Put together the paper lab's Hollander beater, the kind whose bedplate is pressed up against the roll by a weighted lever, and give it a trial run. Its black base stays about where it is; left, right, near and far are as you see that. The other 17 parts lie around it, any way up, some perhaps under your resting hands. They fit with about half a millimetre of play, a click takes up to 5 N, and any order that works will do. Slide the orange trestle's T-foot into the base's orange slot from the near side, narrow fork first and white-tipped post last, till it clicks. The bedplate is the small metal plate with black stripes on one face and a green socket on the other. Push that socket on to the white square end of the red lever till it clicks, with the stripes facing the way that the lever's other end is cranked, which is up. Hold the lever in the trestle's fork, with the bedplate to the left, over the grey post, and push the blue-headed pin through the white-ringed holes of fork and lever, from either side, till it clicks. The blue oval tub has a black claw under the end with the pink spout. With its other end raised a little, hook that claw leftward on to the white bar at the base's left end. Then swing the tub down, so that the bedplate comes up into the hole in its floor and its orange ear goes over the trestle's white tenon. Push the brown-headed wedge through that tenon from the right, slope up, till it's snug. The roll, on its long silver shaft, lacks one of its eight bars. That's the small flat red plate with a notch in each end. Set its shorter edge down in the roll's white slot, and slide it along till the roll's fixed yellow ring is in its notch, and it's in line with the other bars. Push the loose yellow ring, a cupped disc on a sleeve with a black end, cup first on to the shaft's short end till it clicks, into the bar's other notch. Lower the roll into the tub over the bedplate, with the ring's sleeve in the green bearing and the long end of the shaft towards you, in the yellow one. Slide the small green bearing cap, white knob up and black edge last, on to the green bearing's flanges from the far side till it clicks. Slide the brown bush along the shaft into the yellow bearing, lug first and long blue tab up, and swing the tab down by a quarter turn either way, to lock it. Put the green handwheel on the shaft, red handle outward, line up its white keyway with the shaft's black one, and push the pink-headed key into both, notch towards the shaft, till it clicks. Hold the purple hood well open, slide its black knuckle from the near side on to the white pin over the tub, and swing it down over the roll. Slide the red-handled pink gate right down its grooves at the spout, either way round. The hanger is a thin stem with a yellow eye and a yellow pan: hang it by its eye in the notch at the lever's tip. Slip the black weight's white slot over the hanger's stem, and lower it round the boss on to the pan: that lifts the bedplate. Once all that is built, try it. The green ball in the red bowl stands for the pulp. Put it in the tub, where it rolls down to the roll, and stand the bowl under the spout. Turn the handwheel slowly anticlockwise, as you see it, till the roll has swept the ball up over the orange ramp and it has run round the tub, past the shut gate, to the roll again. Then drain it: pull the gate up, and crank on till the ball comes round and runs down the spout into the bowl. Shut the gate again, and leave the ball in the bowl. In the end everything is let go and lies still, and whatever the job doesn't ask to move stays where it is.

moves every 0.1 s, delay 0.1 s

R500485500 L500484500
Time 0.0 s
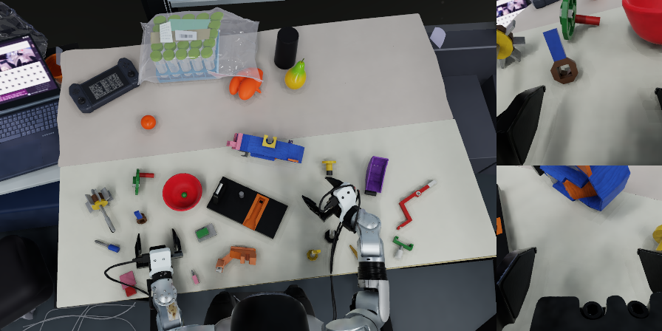C569 R545744327437538568576508565082e571724250 L439750299475521595595526519082e464731212

R500470500 L500468500
R519463496500512504490 L508455497500505502500
R539464493500523508490 L515453494500511504500
R552473490496534513484 L529470489497525509488
R555479491492539516489 L537487486494537513488
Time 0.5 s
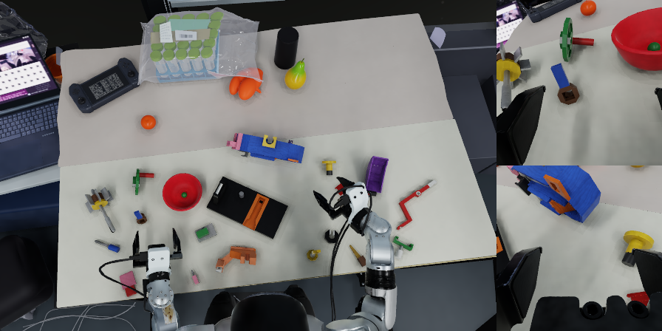C569 R556732326453536580588515545067e572725248 L444737296487525596595531505077e458727210

R552487490489541514486 L534496489494543518491
R551494488486542511491 L526496492495544520500
R545498488486542501489 L516497494494543522500
R541503487485543494492 L510497495494543522500
R536506488483542487492 L506497496493542523500
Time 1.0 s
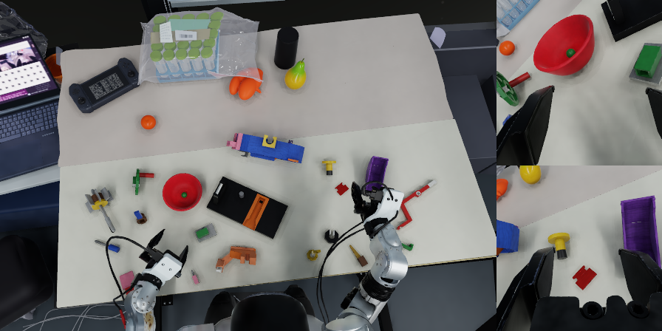C569 R576728324505547588594528480048e563727253 L456739291541544580562551440068e443716211

R533506488482543485495 L504497496492541523500
R537508487479542489500 L504498495490540523495
R542508486478541495500 L505499494489540522495
R544513487482532501500 L511500490490542519492
R543517487486524505500 L517501487490543516494
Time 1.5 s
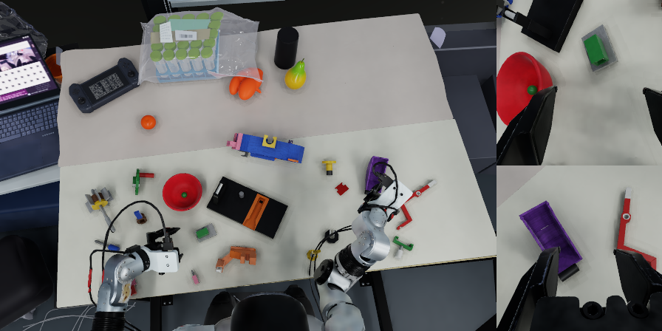C569 R594731319557564552564505423043e551722267 L460738289559573535492548413061e432705228

R532513491491514505500 L518503487492543519494
R520507497495507503500 L515504487494542523500
R508503501497501501500e510497500 L511505488496541526495
R502498503e507499499 L509505488497541527500e509489540
R497496506 L514505487496543526500e514488544
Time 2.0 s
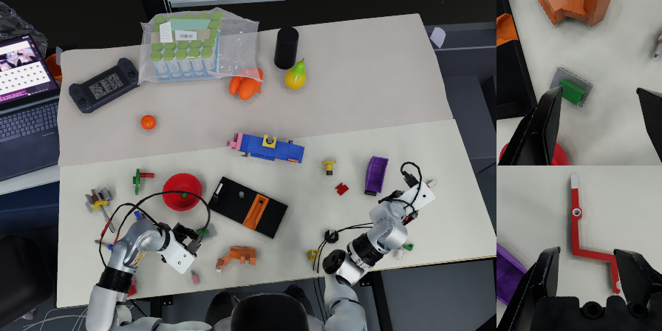C569 R605736315560571536551501414043e555718270 L468739285539592492426527438053e432699248

R496497506 L518506484493544525500
R497497505 L526507482492544518500
R498496505 L530508479490543512500
R498497504 L523507482492532508500
R499498502 L514503489495522506500
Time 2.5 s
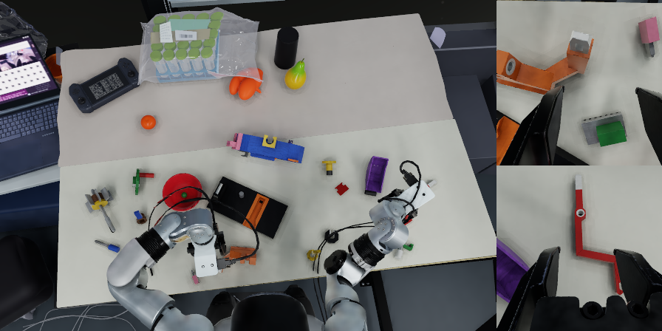C569 R604735316560571537553501415043e556718270 L480741278500595469400500500053e441694267

R499498501 L507500496498512503500
R500499501 L507498500500508501500
L504496503501504499500
L504495505e503490504
L503494506e502490503
